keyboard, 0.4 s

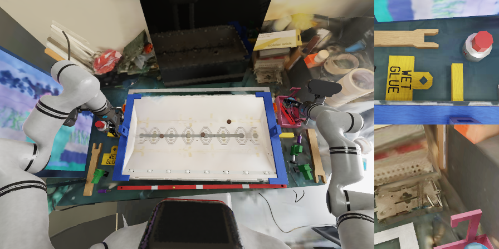R 455 675 353, 18 77 61, 95 3 -31, 48. L -321 592 217, -15 99 0, 2 0 100, 55. Camera 750, -6 94 35, 100 6 0

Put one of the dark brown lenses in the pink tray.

R> a65 r35 s34 k8 q10 l1 x12
